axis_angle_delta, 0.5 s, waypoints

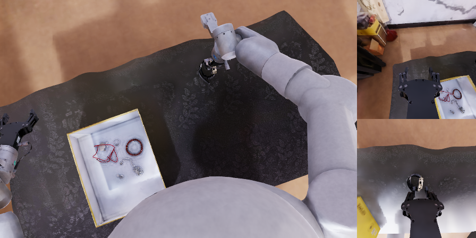R 480 -254 72, 10 -1 -99, -2 -100 0, 32. L 456 365 265, 78 -15 -60, -17 -99 2, 69. Camera 142 -6 1194, 17 -6 -98, -32 -95 0

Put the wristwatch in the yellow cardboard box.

right position: 0.8 -0.3 -2.2; rotation: -0.05 0.04 -1.00 6.3; gripper: 3.4
left position: 0.0 0.1 0.0
